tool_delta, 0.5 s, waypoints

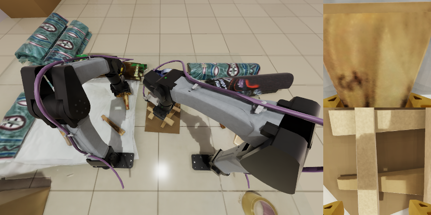R 9 461 178, -6 100 4, 55 0 84, 50. L -245 539 328, 0 100 -2, 95 1 30, 43. Camera 563, 0 92 40, 100 0 0

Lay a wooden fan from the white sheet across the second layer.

R375617460498494546501 L456562428500500531495
